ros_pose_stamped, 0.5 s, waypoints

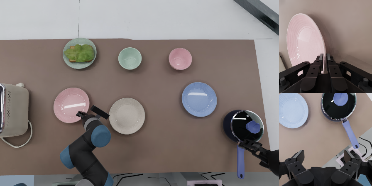R 329 -401 311, 2 0 -100, -66 -75 -2, 85. L 479 290 39, 33 52 -79, -44 -66 -62, 7. Camera 444 3 869, 18 -1 -98, 0 -100 1
right_pose: {position: {x: 0.3295, y: -0.4008, z: 0.3114}, orientation: {x: -0.935, y: 0.356, z: -0.011, w: 0.005}}
right_gripper: {position: 0.0850}
left_pose: {position: {x: 0.4788, y: 0.2904, z: 0.0388}, orientation: {x: -0.906, y: 0.272, z: -0.089, w: 0.313}}
left_gripper: {position: 0.0069}

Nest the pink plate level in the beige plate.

right_pose: {position: {x: 0.3294, y: -0.4008, z: 0.3113}, orientation: {x: -0.935, y: 0.356, z: -0.011, w: 0.005}}
left_pose: {position: {x: 0.4787, y: 0.2900, z: 0.0772}, orientation: {x: -0.906, y: 0.272, z: -0.089, w: 0.312}}
left_gripper: {position: 0.0000}
